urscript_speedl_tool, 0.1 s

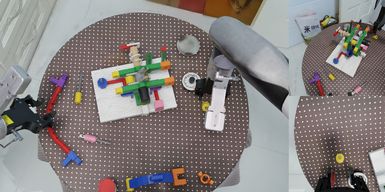R 172 1004 338, -1 99 -11, -99 0 15, 37. L -232 889 268, 48 73 48, 71 0 -71, 35. Camera 1075, 0 95 32, 100 0 0

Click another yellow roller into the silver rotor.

speedl(in_tool([0.011, 0.000, 0.053, 0.00, 0.00, 0.00]), a=5) # right
rq_move(115) # right
speedl(in_tool([0.000, 0.000, 0.000, 0.00, 0.00, 0.00]), a=5) # left
rq_move(124) # left
